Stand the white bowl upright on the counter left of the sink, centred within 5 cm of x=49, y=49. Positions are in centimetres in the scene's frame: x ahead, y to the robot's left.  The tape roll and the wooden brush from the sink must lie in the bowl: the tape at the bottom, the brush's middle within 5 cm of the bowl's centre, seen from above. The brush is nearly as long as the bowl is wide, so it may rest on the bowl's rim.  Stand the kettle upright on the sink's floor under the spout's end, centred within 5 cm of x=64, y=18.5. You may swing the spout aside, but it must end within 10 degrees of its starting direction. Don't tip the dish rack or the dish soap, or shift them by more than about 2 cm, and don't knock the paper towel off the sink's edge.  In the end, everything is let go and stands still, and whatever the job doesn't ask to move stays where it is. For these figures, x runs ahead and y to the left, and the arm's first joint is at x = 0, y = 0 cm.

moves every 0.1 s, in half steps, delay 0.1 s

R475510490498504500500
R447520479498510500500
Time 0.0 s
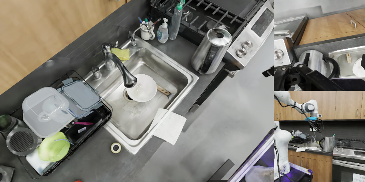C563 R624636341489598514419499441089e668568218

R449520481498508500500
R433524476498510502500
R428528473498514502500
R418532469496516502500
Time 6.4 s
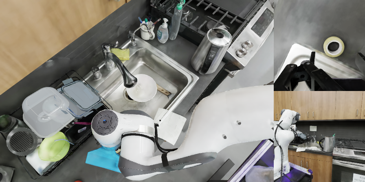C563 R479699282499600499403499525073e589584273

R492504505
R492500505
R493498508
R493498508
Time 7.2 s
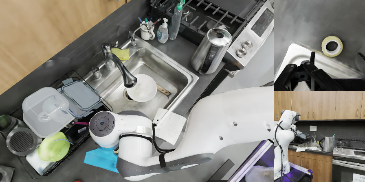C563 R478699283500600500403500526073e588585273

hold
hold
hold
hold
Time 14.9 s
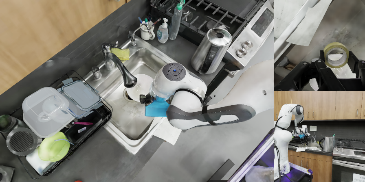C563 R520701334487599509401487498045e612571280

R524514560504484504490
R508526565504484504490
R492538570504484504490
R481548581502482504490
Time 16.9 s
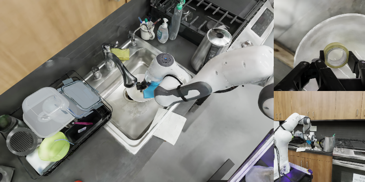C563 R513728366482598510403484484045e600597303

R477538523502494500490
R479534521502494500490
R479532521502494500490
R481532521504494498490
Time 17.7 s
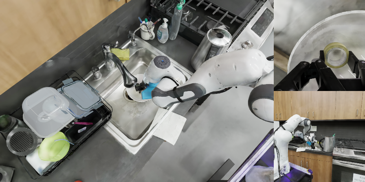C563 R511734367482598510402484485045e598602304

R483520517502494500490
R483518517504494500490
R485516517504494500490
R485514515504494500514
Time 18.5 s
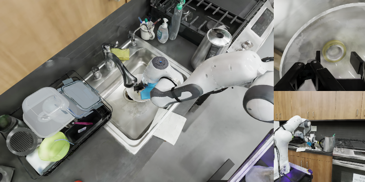C563 R509737369482598511403484482057e597606306

hold
R502496496
R502496494
R504496494
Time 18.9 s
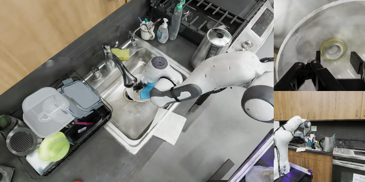C563 R508737370482598511403484481057e596607306

R504498494
R504498496
R504496496
R504496498
R504496498
R504496498
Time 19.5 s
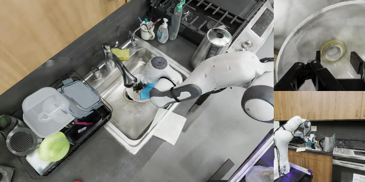C563 R509737369482598510403484481057e596607306

R504496500
R504496500
R502496498
hold
R502500496
R502500496
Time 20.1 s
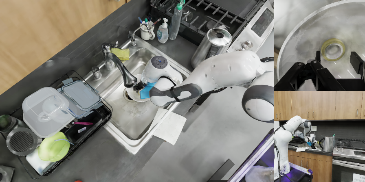C563 R509737369482598510403484482057e596606306

R502500496
R502500496
R502500496
hold
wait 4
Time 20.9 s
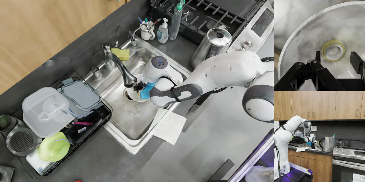C563 R509737369482598510403485482057e597606306

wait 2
R504476498
R508452497
R516418499495500508500
R524394502491498511500
R544392507487496515500
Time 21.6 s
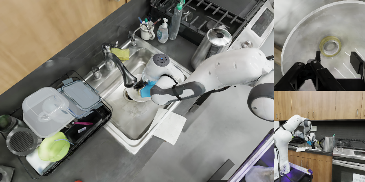C563 R509730369480597510403482483057e600602305

R559400510485494517500
R574430509485494519500
R582456507487494519500
R560480502491496513500
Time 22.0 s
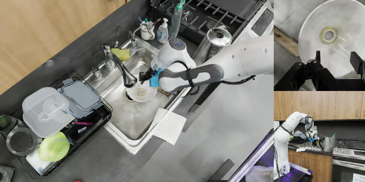C563 R516716372470595502406471483057e612593307

R554494501493496512495
R544500501493496512495
R532500502495498510500
R532500508497498510500
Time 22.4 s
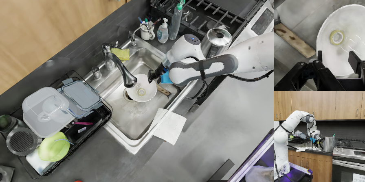C563 R526715371464593495408464484051e622590309

R529502512499500510500
R525502512499500510500
R517500513501500508500
R513500515501500508500
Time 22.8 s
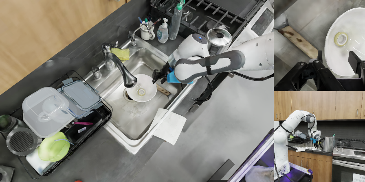C563 R531715372461592493409461484051e627590310

R509502515502500506500
R509502515501500508500
R507504514502500506500
R507504516502502506500
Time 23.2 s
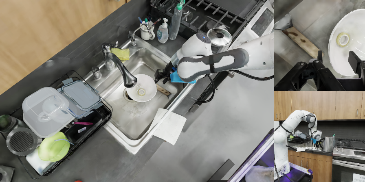C563 R534715372460591492410459484051e629590311

R507504516502502506500
R501504516502502506500
R499504516502500506500
R495502516
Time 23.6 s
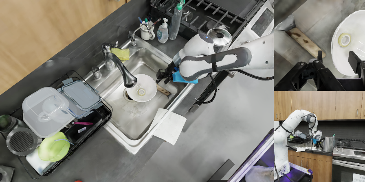C563 R535715372459591491411458484051e631590311

R493504516
R491504515
R491504515
R491504515
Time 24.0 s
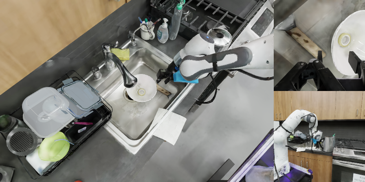C563 R535715372458590491411457484051e631590311

R493504516
R493502514
R493500510
R496498506
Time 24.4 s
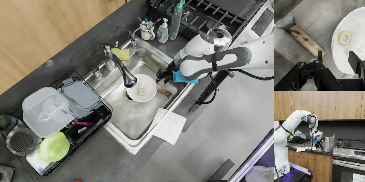C563 R535716373457590492412456484051e631591312

R498498502
hold
hold
hold
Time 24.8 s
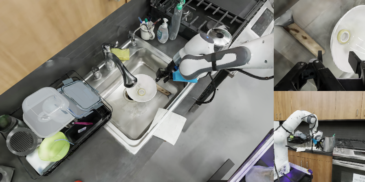C563 R534715374456590492412456484051e631592313

hold
R492520495
R484538495
R482540495
R478546499
R480544503
R482540507
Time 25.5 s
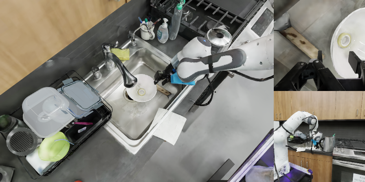C563 R532721372456589491412455485051e630595315

R488532507
R489528509
R491526509
R492526507
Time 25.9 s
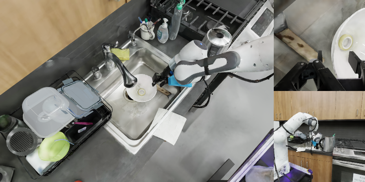C563 R530725372456589491412455485051e628598316

R492526507
R493520508
R495518508
R495518508
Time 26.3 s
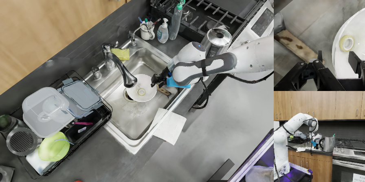C563 R528727371455589491412454485051e627599317

R497516508504500496494
R499514508504500496494
R499510508504500496495
R501508508504500496500
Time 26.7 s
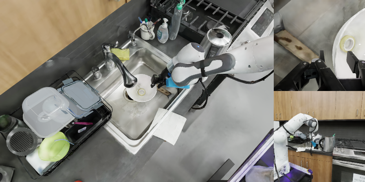C563 R528728371455589491412454485045e626600317

R501506508504500496500
R502506506
R500504502
hold
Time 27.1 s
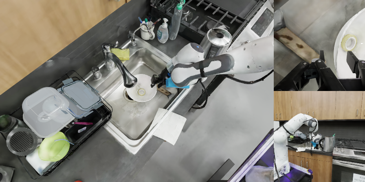C563 R528729372456590492412456484045e625600317

hold
hold
R502500500500502500495
R502500500500500500495
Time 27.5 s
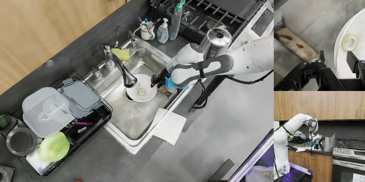C563 R528729372457590492412456484045e625601317

R502500500500500500495
hold
hold
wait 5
R500500498500500500460
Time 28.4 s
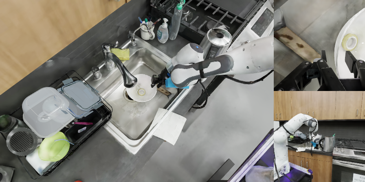C563 R528729373457590493411456484040e625601317

R500500498500500500460
R500500498500500500463
R500500498500500500472
R500500498500500500482
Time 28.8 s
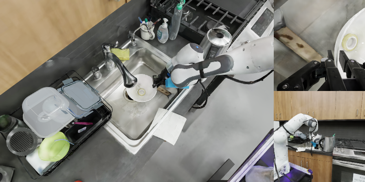C563 R528729373457590493411456484014e625601317

R500500498500500500491
R502500498500500500492
R502500498500500500492
R502500498500500500492
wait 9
R499476486
R496450474498498500492
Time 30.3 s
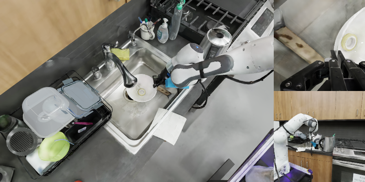C563 R528729373456590493412456484008e625599317

R490420437498494500492
R484396405496490502493
R484386377496488500494
R481374366496486502494
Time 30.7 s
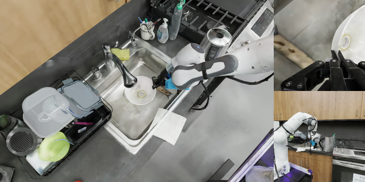C563 R525721363455589490413454482006e627594313

R490396405498490500494
R492398405500490500494
R492398401500490502494
R487392385500488504494
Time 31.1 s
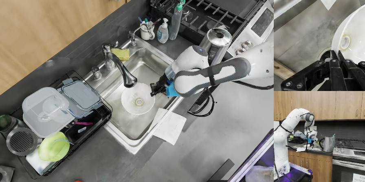C563 R521709347455588486415453478006e629583305

R484386373500486504494
R487396383502486502494
R493408397504486500494
R496418412504488500494
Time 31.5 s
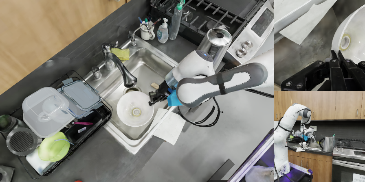C563 R518697328453586482418450474006e631575296

R498434440504490500494
R492442441504490502494
R484446437504490502494
R477444426502490504494
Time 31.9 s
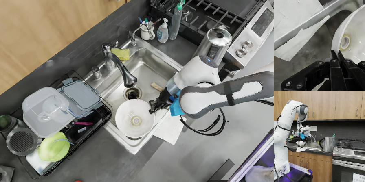C563 R518691317453586480419449471006e632569287

R476448440504492504494
R468456440504490504494
R460464439504490504494
R450466431504490506494
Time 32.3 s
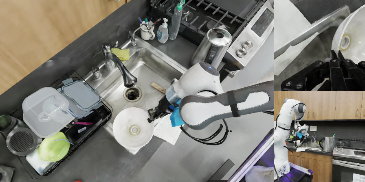C563 R515688305454586478420449468006e631567282

R453468447504492506494
R443470446504494506494
R433474446504494506494
R427476443503496508494
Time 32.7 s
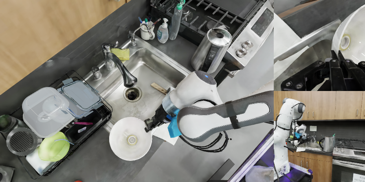C563 R512689296455586475422448464006e629566281

R418480439501496508494
R412482436501496510494
R419480451499498510494
R413480450497496510494
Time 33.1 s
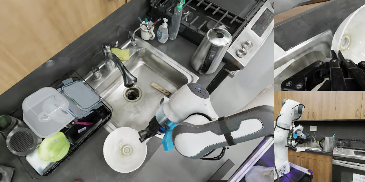C563 R506690286455586475424449461006e624567280

R411482454497496510494
R420478469497498510494
R420482467495498510494
R424482471495498510494
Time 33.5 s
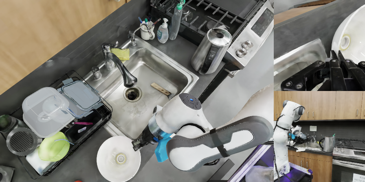C563 R499693277455585474425448459006e618570281

R429482475497500508494
R433484480497500508494
R437486482497500508494
R441486486497500508494
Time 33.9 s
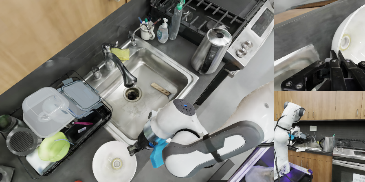C563 R495695273455585473426447458006e614572283

R444484492497500508494
R450486495497500508494
R454490495498500506494
R458496495
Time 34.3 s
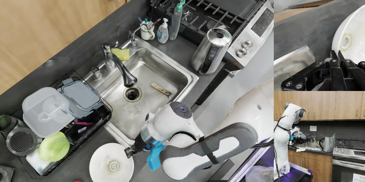C563 R493696272453584473427446458006e612573284

R462494496
R464496496
R468498496
R470498496
